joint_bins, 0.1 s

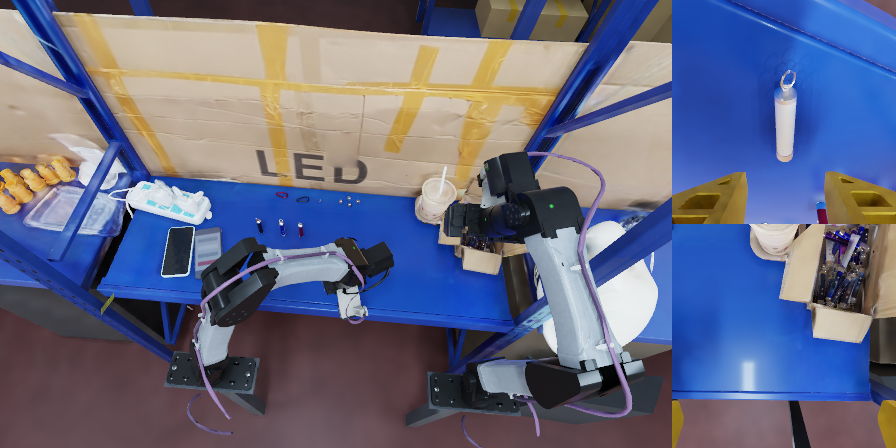R joints 16 78 98 -84 6 14, 273 -253 313, 44 1 -90, 0 -100 -1, 93. L joints -58 112 78 -53 -20 100, 242 26 57, 31 14 -94, -39 92 1, 34. Camera -158 23 967, 53 2 -85, 7 -100 2

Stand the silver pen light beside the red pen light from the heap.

128 128 128 128 128 128 255 127 129 125 134 126 129 92
